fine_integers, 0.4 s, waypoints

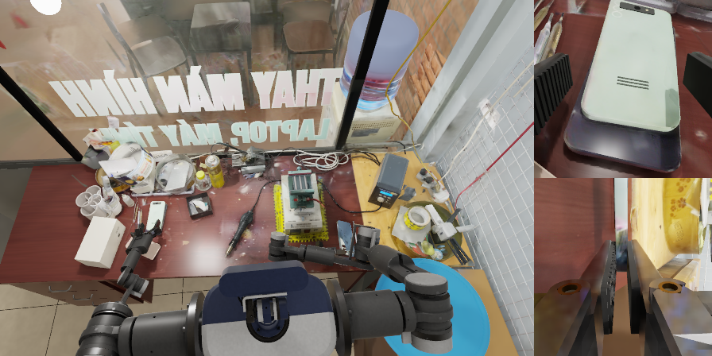R 310 -332 62, 12 -86 -49, -4 -50 86, 7. L 542 511 45, 87 -7 -49, 4 -98 19, 73. Camera -91 -10 1426, 51 -2 -86, -9 -100 -3
31023,-33155,6222,20904,358,1495,697,54182,51110,4504,25849,1923,14929,7255

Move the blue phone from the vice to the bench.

30828,-32906,5873,20828,480,1503,0,54160,51117,4483,25850,1924,14929,7480
